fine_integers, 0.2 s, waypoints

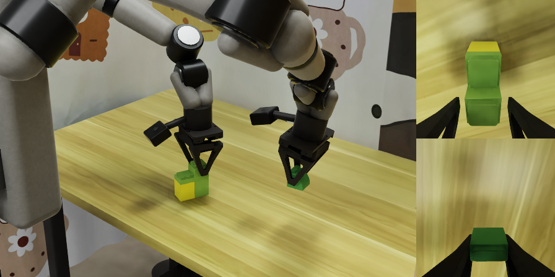R 367 -326 112, -2 17 -98, 99 11 0, 31. L 357 -101 65, 0 -1 -100, 42 91 -1, 49. Camera -566 -865 685, 71 57 -42, 63 -78 0
36723,-32583,11211,-20000,-22385,-1735,3078,35661,-10082,6496,6812,30613,-105,4903

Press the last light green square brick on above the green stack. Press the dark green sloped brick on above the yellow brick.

36226,-30362,11298,-18837,-23323,-1634,0,35750,-9527,9012,6477,30691,-161,5614
